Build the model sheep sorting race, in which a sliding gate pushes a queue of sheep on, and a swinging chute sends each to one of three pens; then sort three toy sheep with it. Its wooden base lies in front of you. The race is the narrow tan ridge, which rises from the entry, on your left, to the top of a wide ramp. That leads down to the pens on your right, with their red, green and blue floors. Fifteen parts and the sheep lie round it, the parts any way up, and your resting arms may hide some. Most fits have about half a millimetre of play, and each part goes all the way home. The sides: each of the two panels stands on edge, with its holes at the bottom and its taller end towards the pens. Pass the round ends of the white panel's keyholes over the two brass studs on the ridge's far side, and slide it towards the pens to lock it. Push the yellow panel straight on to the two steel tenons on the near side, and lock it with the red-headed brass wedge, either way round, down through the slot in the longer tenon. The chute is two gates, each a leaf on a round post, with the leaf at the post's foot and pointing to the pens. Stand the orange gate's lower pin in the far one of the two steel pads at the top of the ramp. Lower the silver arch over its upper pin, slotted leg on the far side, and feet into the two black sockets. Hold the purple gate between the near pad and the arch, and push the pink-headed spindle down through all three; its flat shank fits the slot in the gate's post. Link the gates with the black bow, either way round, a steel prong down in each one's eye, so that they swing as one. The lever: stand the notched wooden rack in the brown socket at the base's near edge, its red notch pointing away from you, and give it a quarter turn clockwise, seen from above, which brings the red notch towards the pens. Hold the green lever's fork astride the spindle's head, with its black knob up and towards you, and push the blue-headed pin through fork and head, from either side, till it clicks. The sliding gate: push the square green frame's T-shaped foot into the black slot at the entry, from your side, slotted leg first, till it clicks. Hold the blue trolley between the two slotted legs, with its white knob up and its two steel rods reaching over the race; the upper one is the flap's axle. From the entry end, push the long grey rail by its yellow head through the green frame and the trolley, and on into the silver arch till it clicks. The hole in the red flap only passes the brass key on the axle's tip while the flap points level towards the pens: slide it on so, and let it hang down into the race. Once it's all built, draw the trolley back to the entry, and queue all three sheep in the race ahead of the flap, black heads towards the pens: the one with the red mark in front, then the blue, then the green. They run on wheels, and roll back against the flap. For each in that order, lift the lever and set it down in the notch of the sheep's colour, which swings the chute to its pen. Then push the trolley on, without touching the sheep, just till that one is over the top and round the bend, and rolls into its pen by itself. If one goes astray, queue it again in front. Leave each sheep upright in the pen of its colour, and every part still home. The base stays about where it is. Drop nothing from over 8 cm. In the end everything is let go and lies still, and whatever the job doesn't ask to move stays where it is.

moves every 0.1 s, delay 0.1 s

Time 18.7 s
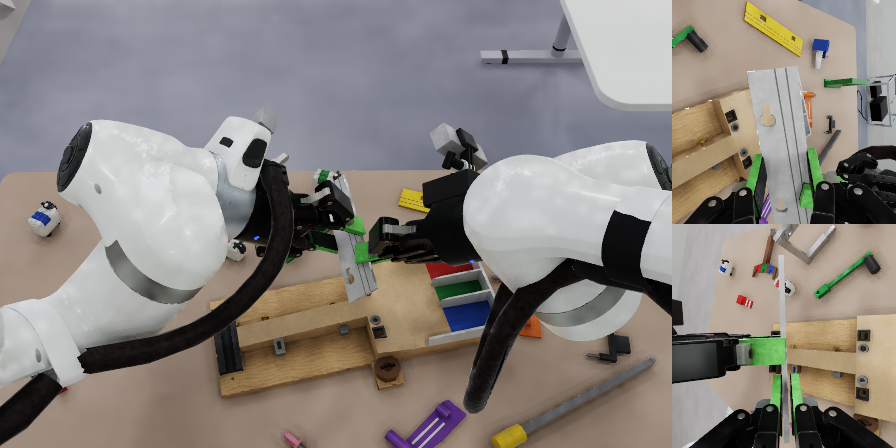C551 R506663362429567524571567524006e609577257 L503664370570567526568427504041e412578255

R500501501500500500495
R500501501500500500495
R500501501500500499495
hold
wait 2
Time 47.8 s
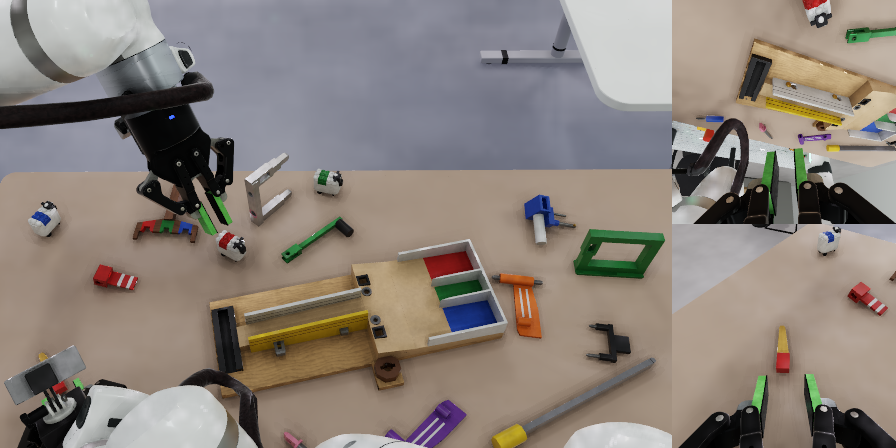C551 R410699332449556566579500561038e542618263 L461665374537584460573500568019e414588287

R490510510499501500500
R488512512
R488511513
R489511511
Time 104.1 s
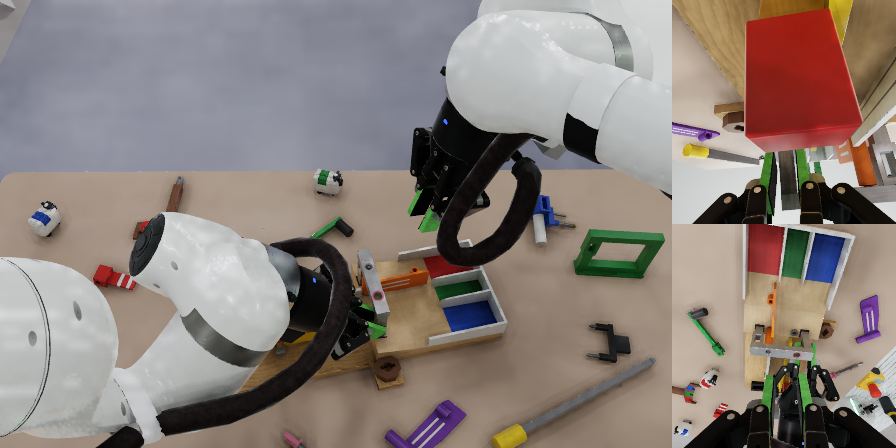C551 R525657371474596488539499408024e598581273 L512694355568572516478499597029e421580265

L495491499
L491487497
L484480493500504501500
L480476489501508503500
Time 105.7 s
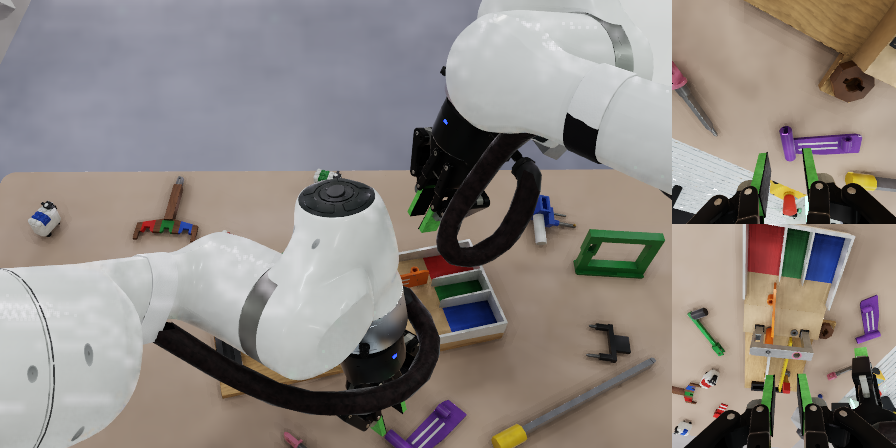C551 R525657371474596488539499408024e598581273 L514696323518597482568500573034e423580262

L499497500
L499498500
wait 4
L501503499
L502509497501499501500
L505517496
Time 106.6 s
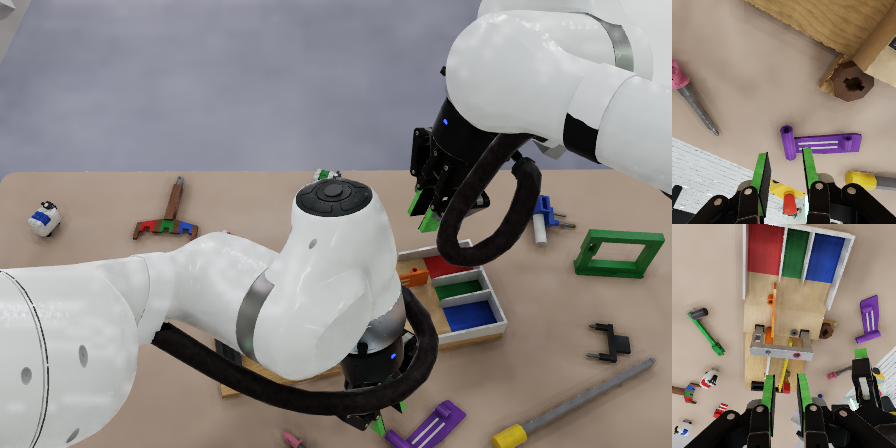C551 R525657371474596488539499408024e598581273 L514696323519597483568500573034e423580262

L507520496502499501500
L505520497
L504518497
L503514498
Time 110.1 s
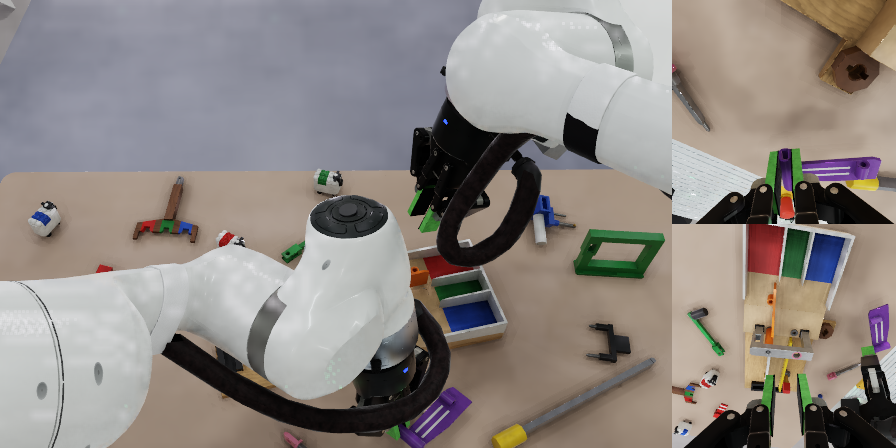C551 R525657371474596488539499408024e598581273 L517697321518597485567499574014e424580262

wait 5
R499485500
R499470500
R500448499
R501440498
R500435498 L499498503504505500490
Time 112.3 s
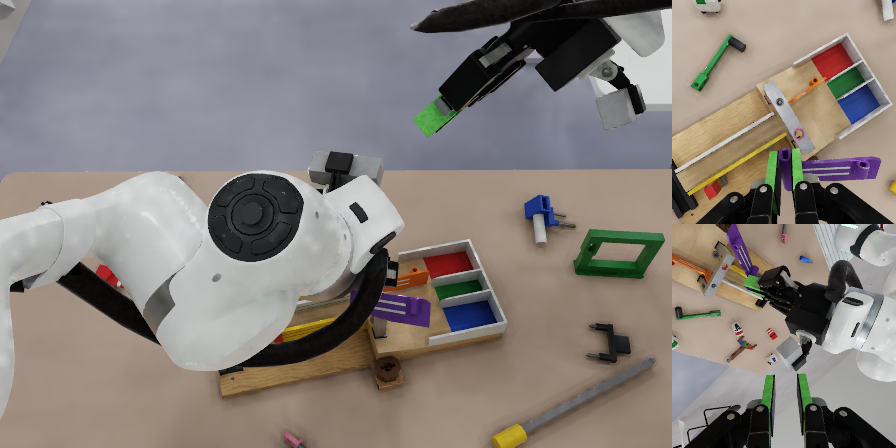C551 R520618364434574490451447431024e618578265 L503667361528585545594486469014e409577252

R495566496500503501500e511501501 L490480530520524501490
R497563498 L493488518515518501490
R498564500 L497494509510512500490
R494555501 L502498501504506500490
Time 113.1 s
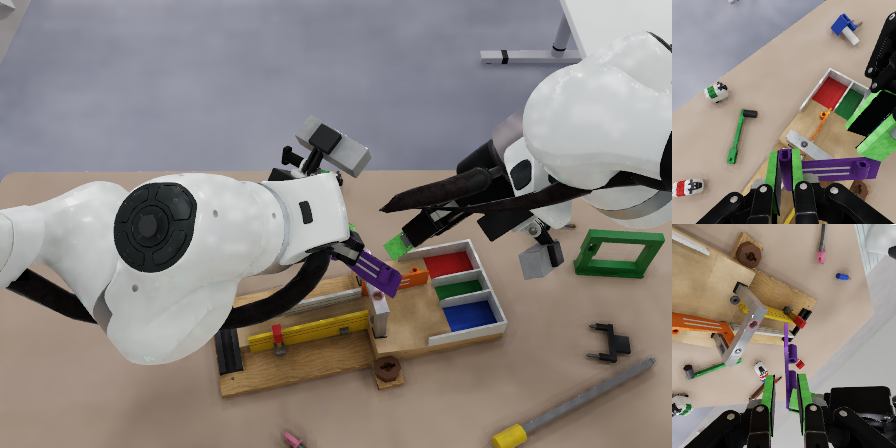C551 R515660362433574491450447432024e615578267 L500661370541573554581498442014e405577252

R499500501
hold
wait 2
R494504501
R489509501499500500500
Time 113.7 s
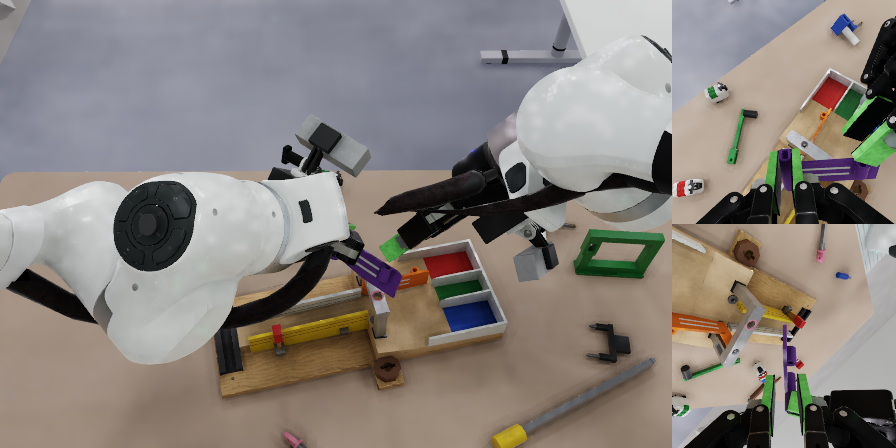C551 R514660362433573491450446432024e613578267 L500661370541573554581498441014e405577252

R486513501
R489511501
R493507501
R495506500
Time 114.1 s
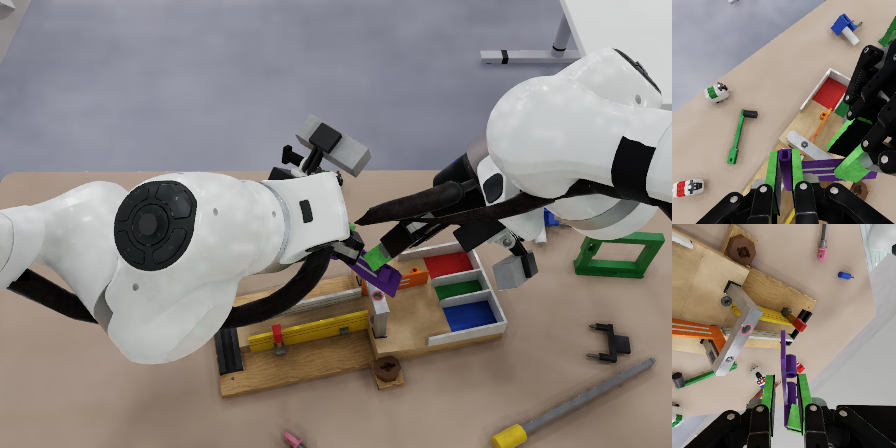C551 R510664361433574491450446432024e608578268 L501661370541573554581498441014e405577253

R495506500
R494505500
R495505501
R495506501
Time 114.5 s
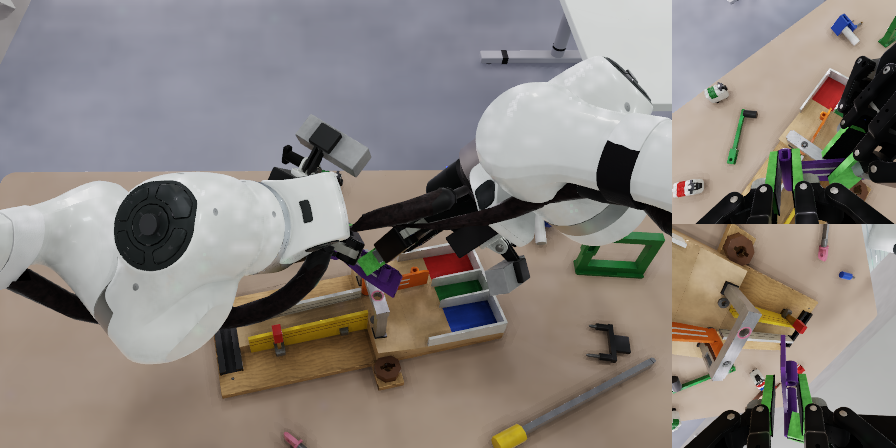C551 R508666361433574491450446432024e606578269 L501661370541573554581498441014e405577253

R495505501
R497502501500500500476
R499500501500500500476
R500500501500500500478
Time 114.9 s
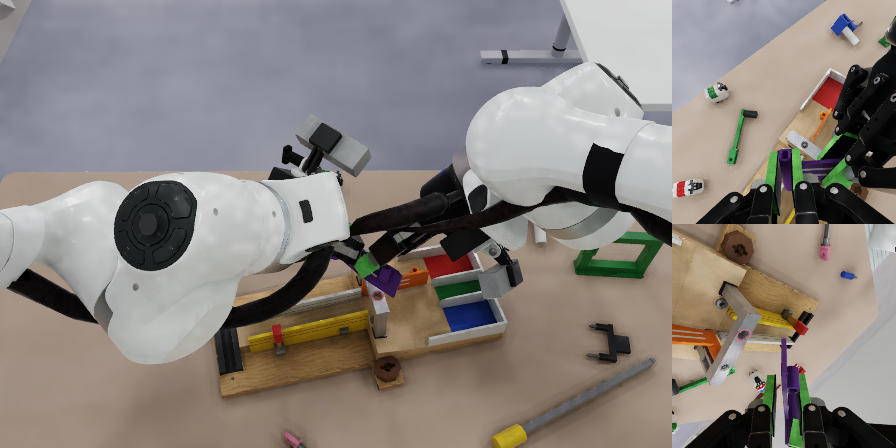C551 R507668361433574491450446432017e604579269 L501661370541573554581498441014e405577253

R500500500500499500488
R499500500500499500495
R499500500500500500495
R499500500500500500495
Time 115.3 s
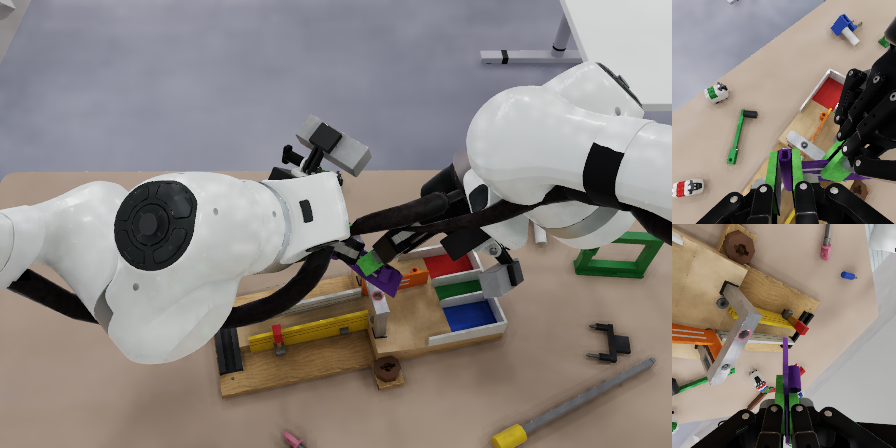C551 R507668361433574491450446432005e604579269 L501661370541573554581498441014e405577253

hold
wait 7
L499499500500500500514
L499498499500500500513
L499498499500500500513
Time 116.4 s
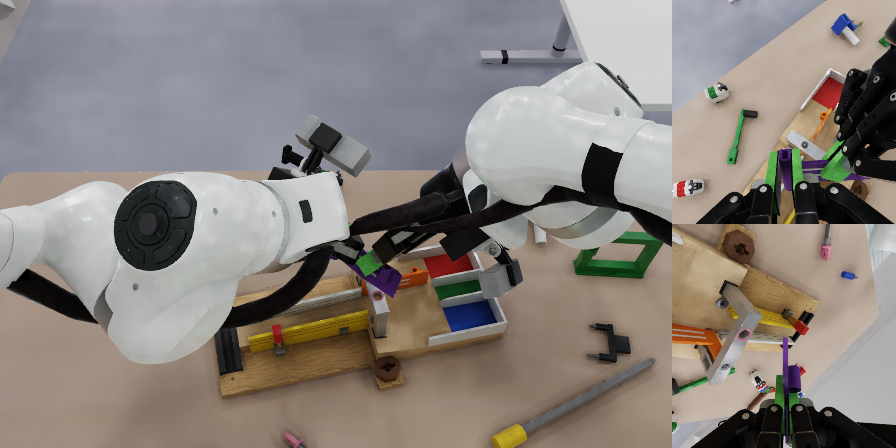C551 R507668361433574491450446432005e604579269 L500661370541573554581498441018e405577252

L499497498500500500505
R502500501 L495492493
L492486488
L489481484
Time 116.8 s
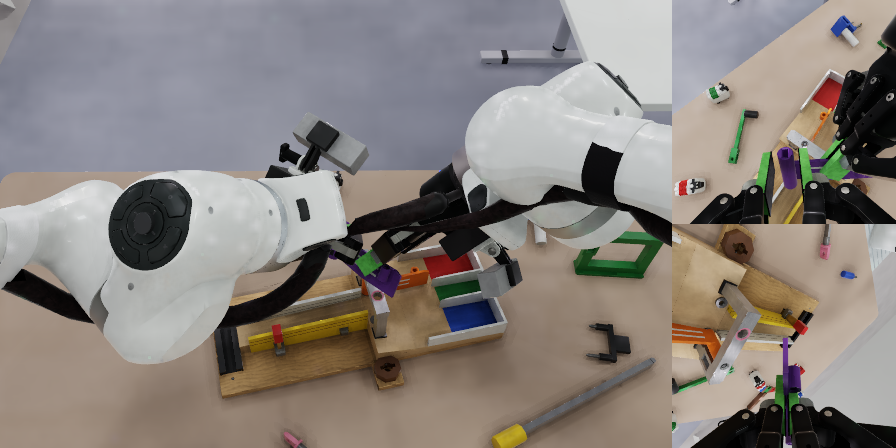C551 R507668361433573491450446432005e604579269 L500659369541573555581498441027e403578251

L488482485
R510492500 L493490491
R520484500500499500495 L497498496
R538473500505493499495 L499498497497498501500
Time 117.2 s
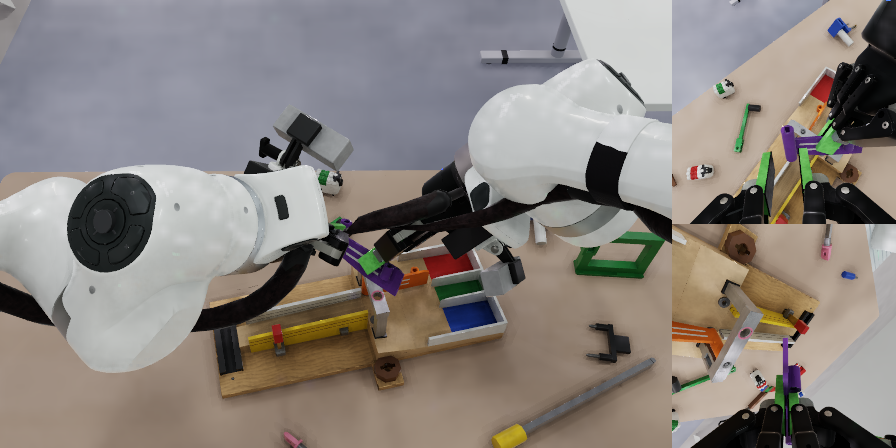C551 R510665362433574491450446432005e609578268 L496653364541573554581498441027e397578245

R550470500510488497495 L497493496494496501500
R554478500516482495495 L503491501483487503500
R552488500520477494495 L510495506474479505500
R536516502522475493495e527504498 L523498516469476507500
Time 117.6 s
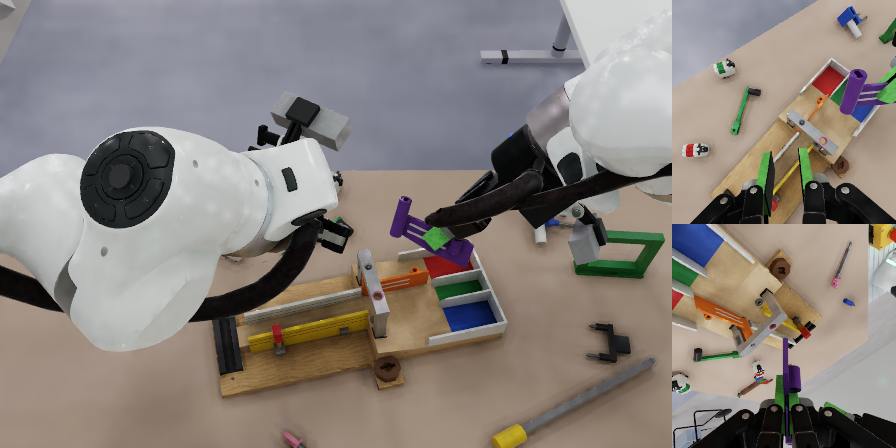C551 R532655363440580492469467411005e624578265 L496651364529586543591489459027e403579249

R522534502523475493495e516504503 L527500521467475506500
R500554501519480495495 L524502522469477506500
R494533501509491498495 L516498514480486504500
R487537503507493498495 L516498513482487503500
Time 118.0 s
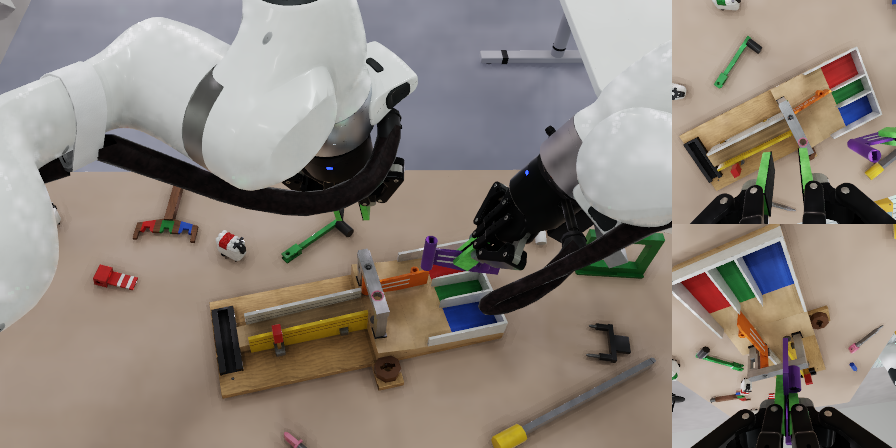C551 R536672363449586497493492401005e626579266 L506653372513598512599488493027e423582268

R492520503505494499495 L510498506485488502500
R485539501504497500495 L513499512482487503500
R488521500502498501495 L512500507487489502500
R483537502503498500495 L511498509485490502500
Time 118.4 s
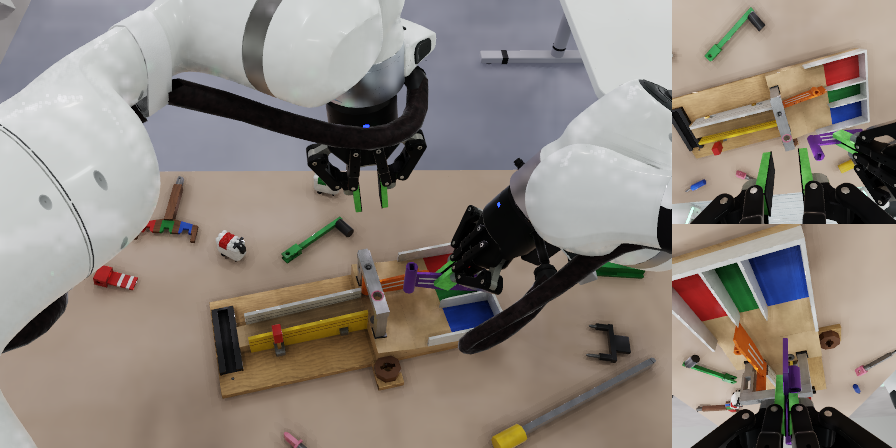C551 R531684363450586498500498400005e616579269 L510654376509599491599492514027e436592283

R488521501 L509498506487490502500
R492523503 L508498506486491502500
R495519500 L507499504487490502500
R498520501 L503496501492494501500
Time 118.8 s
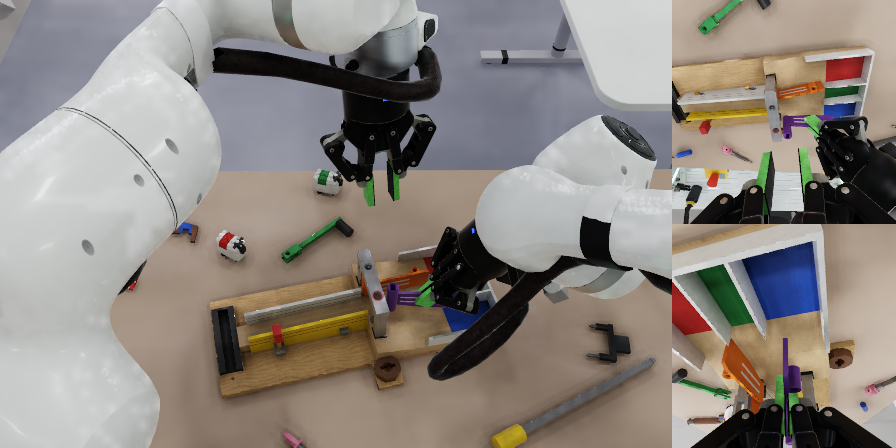C551 R527693363449586499501499400005e604579270 L513655378509596474595499530027e443604296

R497517500 L501496501
R496505500 L501495497
R501500501e495501498 L500497497
hold
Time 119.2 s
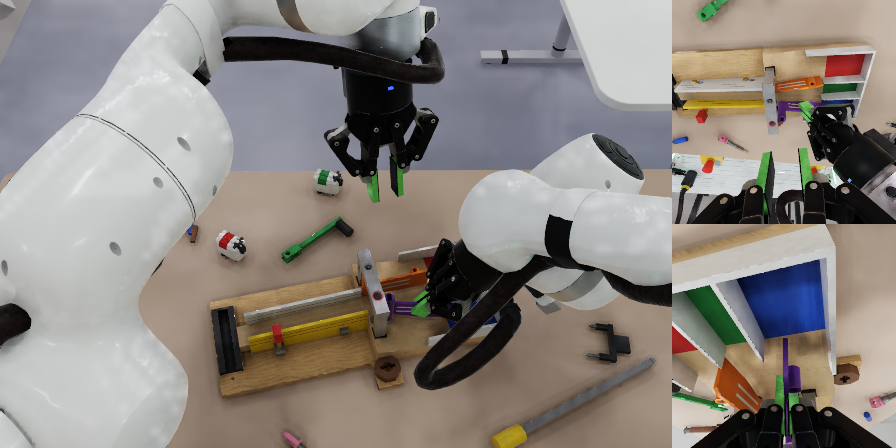C551 R527697363450586499501500400005e596580270 L514654378509596472595500531027e445609301

hold
L499498500
L499498499
hold
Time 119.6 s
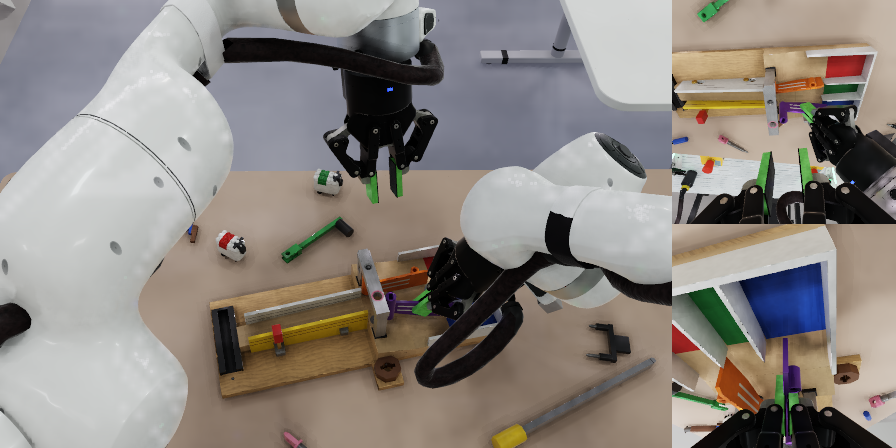C551 R527697363450586499501500400005e596580269 L513654378509596472595500532027e445609301

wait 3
R499502500
R498503500
R497502500
R496500499
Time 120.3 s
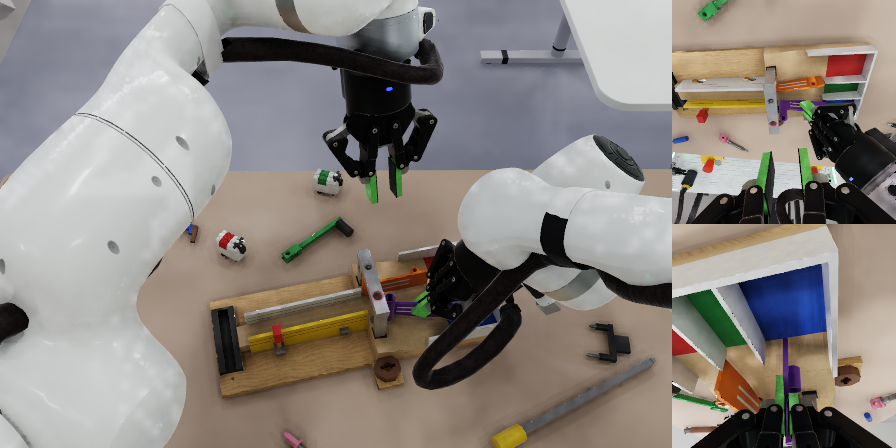C551 R526698363450586499501500400005e594580269 L513654378509596472595500532027e445609301

R496499499
R496500499
R497500500
hold
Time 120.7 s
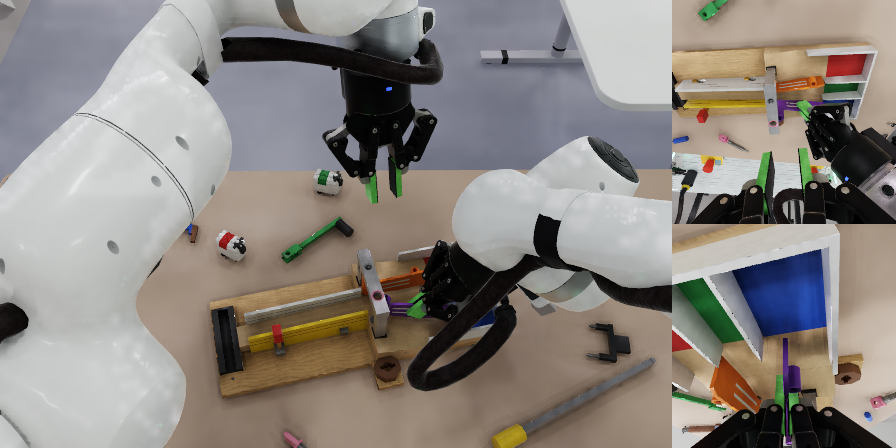C551 R525698363450586499501500400005e593581269 L513654378509596472595500532027e445609301

hold
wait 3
R498499500501498500495
R496499500501496500495
R495500501500495500495
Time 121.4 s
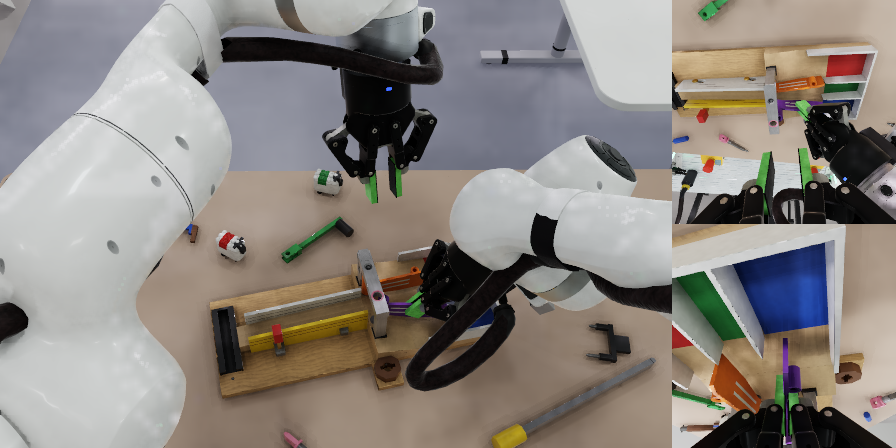C551 R524698363449586499503501400005e592581269 L513654378509596472595500532027e445609301

R495500502499494500495
R496500503500492500495
R497500503500492500495
R497500504500492500495
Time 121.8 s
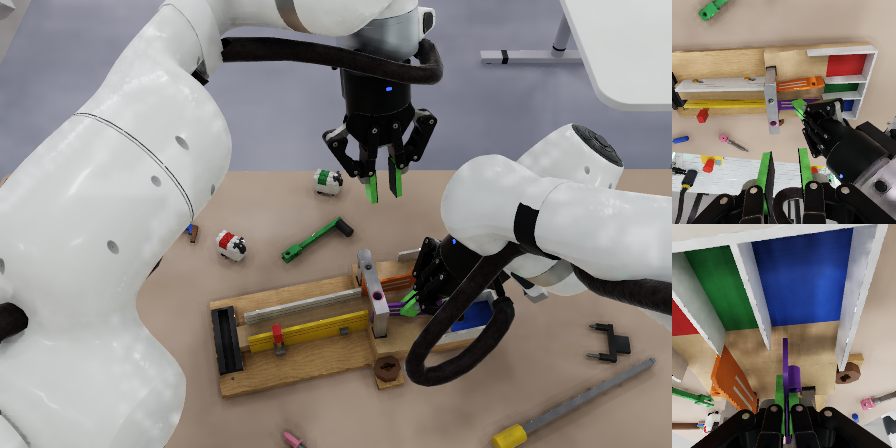C551 R522698363450586494513500401005e587583269 L513654378509596472595500532027e445609301

R497500504500491500495
R498500503500495500495
hold
hold
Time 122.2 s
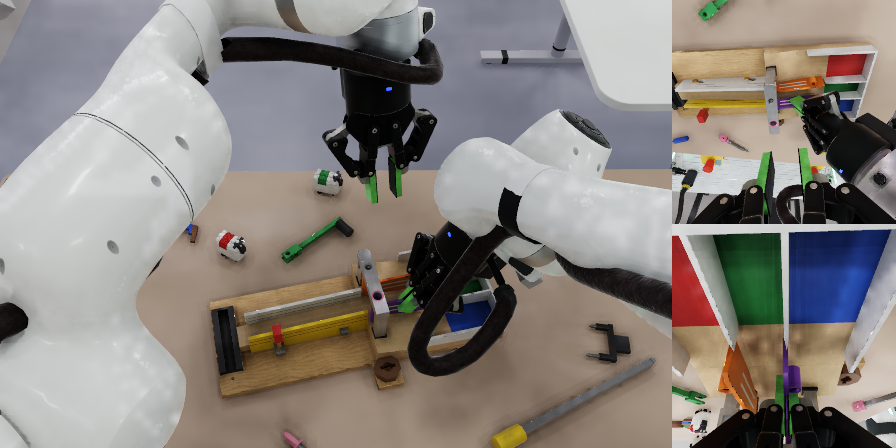C551 R522698365451586489522500403005e582585271 L513654378509596472595500532027e445609301

hold
hold
hold
hold
hold
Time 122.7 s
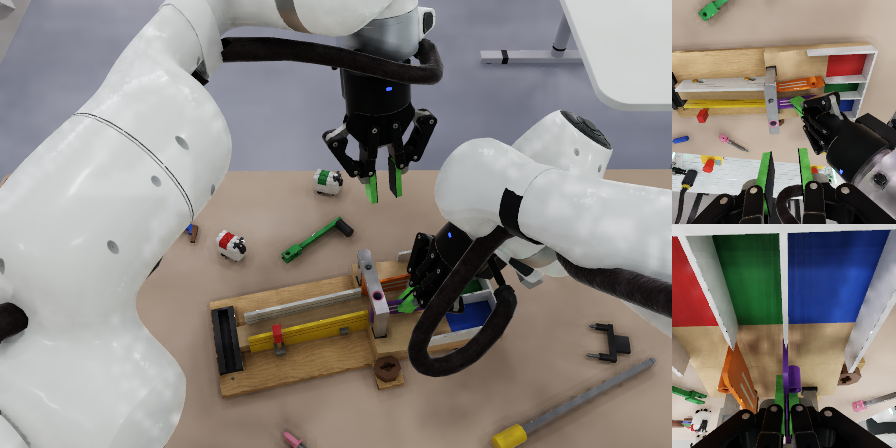C551 R522698365451586489522500402005e583584271 L513654378509596472595500532027e444608300

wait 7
L499501499499507497500
L498503497499513493500
L493509490499522487500
L488514483499529482500
L482520475500533480500
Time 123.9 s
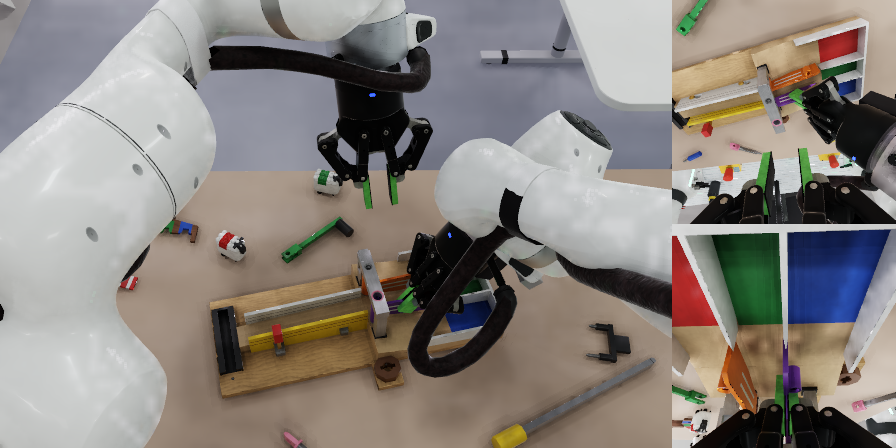C551 R522698365451586489522500402005e583584271 L512656375514594468599487506027e441604298

L480524474501534478500
L479528470503533477500
L478527469505532476500
L477528468507532475500
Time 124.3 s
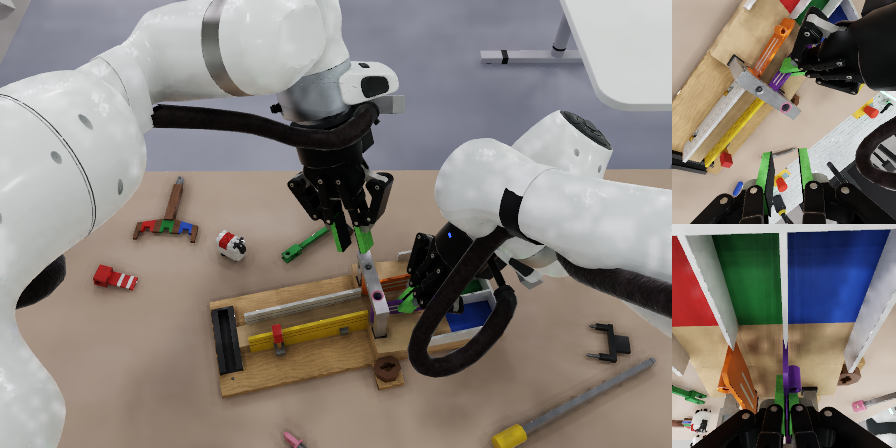C551 R522698365451586489522500402005e583584271 L503665363525588460580458457027e430591287

L477528467508531475500
L476530467509530475500
L476529467511530475500
L476529467513530475500
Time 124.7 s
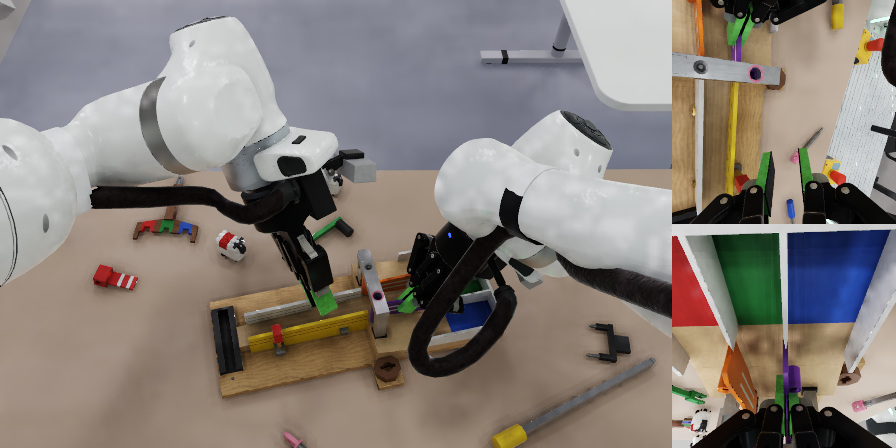C551 R522698365451586489522500402005e583584271 L493677349535582455531445423027e421584276

L476529467514529475500
L476528467516528475500
L476528468518528475500
L479524472518526477500
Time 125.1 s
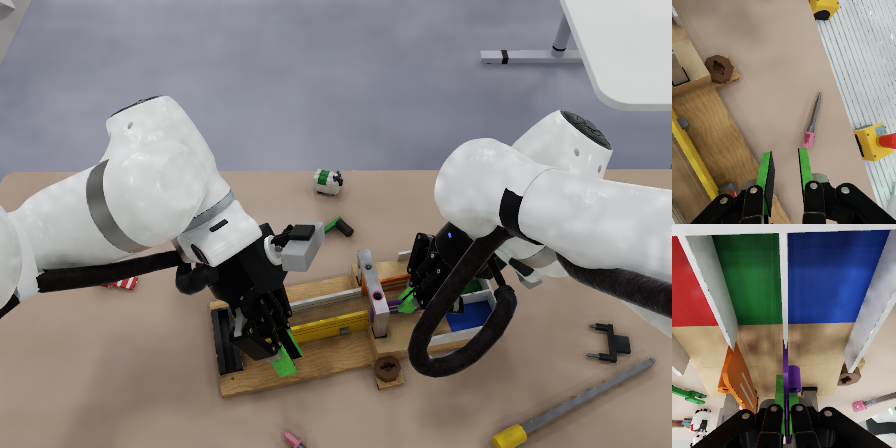C551 R522698365451586489522500402005e583584271 L483689335544578455475462411027e415580267

L482521476518525479500
L489513487514518485500
L495506494510512490500
L500501501505506495500
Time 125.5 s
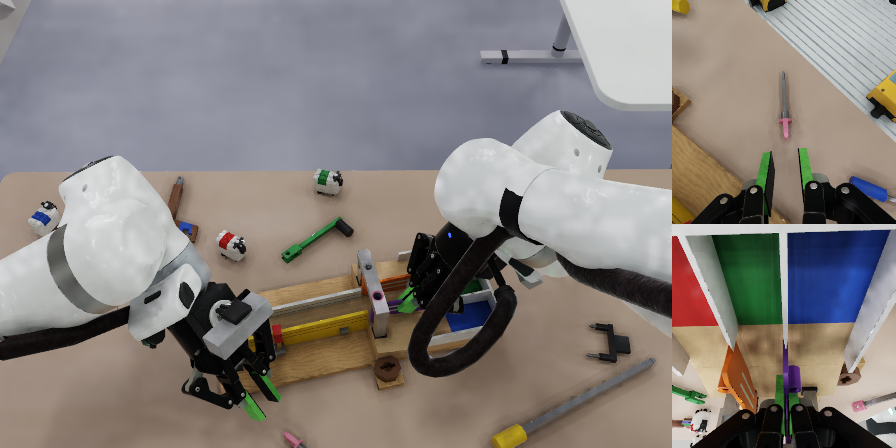C551 R522698365451586489522500402005e583584271 L477696326549576457438495421027e411578260

hold
hold
hold
hold
hold
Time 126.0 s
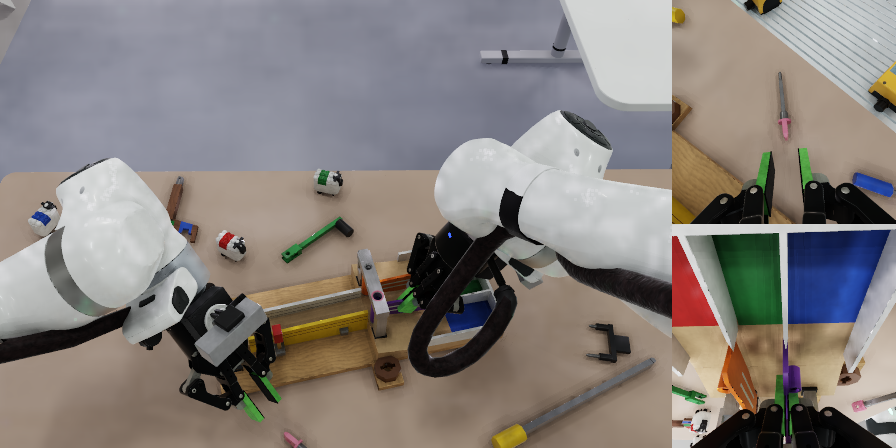C551 R522698365451586489522500402005e583584271 L477696327550575457438496422027e411578260

hold
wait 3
L503503497501500499500
L506507494
L509513490501499498500
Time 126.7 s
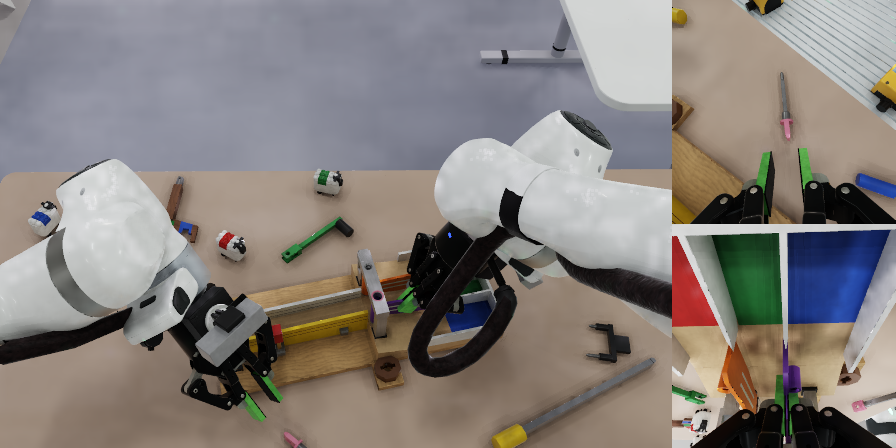C551 R522698365451586489522500402005e583584271 L478698326551575457438498422027e412578260

L512516489502499497500
L511517489
L511516490
L508510495
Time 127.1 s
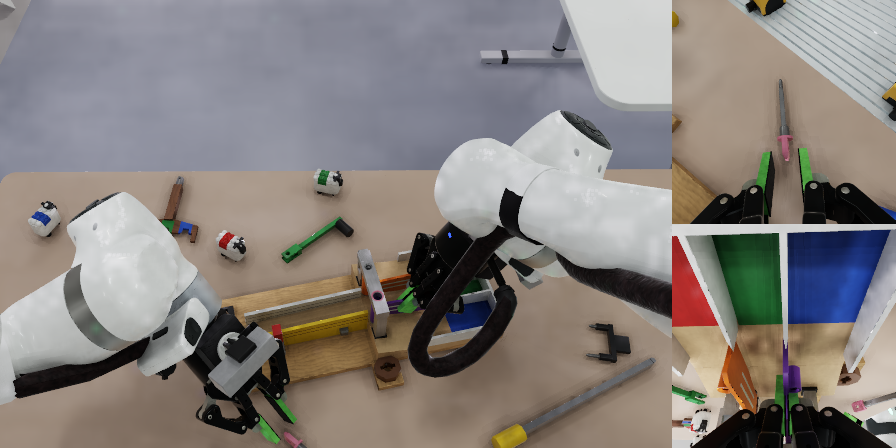C551 R522698365451586489522500402005e583584271 L482703322553574459438501421027e412579261

L505507497
L502504498
L502503498
L501502499500500500473
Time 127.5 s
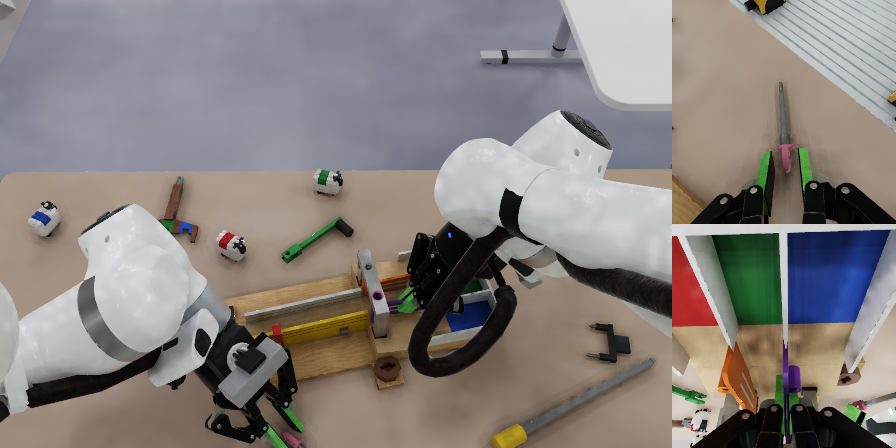C551 R522698365451586489522500402005e583584271 L484706320553574459438501421027e414579262

L501500499500500500473
L500500500500500500476
L500499500500500500486
L500499500500500500494
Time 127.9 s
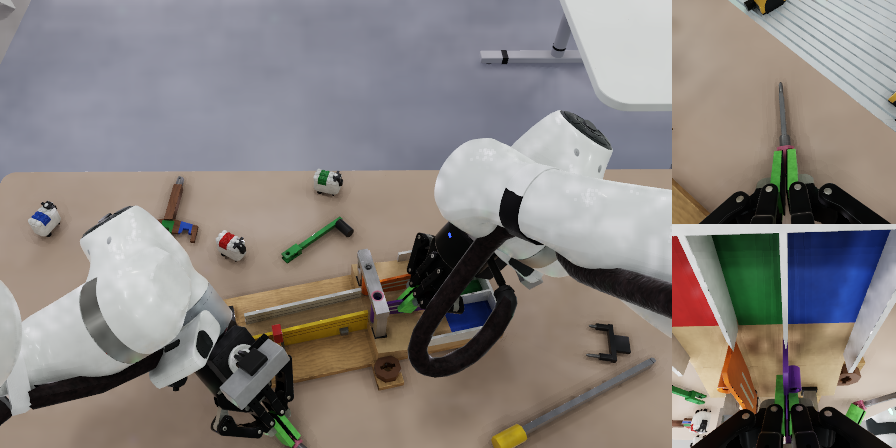C551 R522698365451586489522500402005e583584271 L484706320553574459438501421006e414579262

L500500500500500500494
L500500499500500500494
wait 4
L500492500
L500485500
L499473499
L498468499
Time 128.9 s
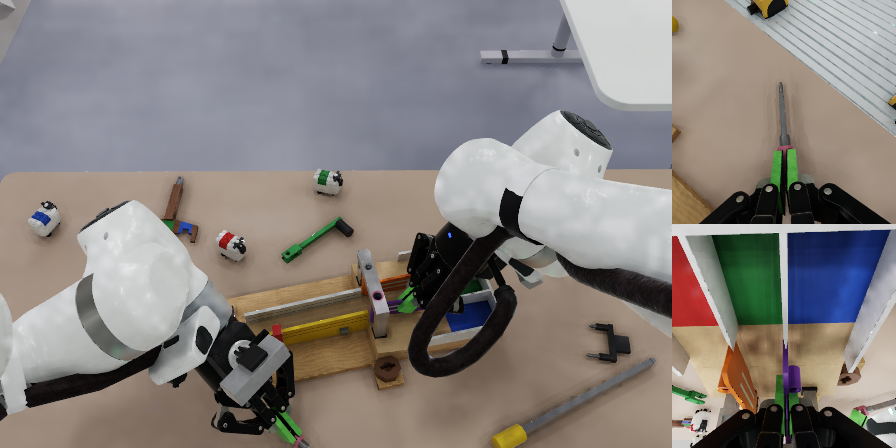C551 R522698365451586489522500402005e583584271 L485701320553574459438501421006e412578259

L498479499
L498494499
L498504499
hold
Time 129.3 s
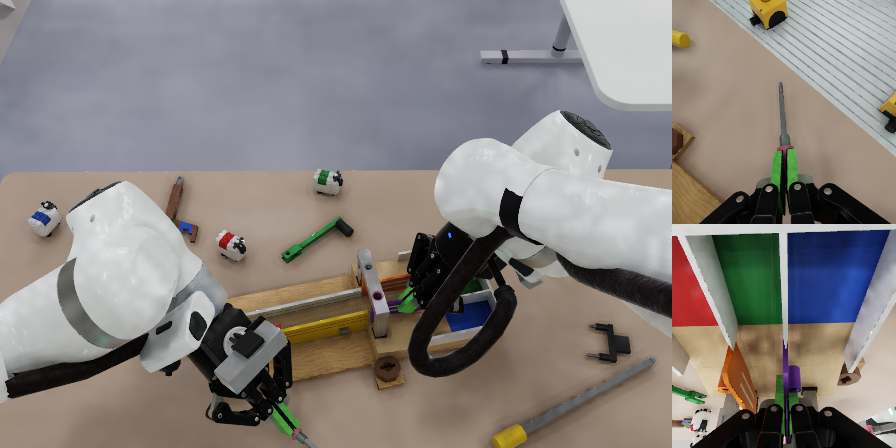C551 R522698365451586489522500402005e583584271 L484696320553574459438501421006e410578255

hold
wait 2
L501496503505503504494
L503493506510505507494
L512480515519507512494
